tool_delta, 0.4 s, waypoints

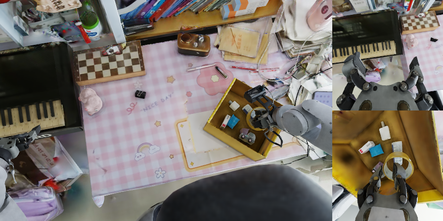R 328 959 247, -27 94 21, 87 13 48, 29. L -453 793 182, -6 59 81, 100 2 6, 121. Camera 1032, 0 96 28, 100 0 0

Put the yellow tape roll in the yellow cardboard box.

R501498491500500500501 L502510503499498500489
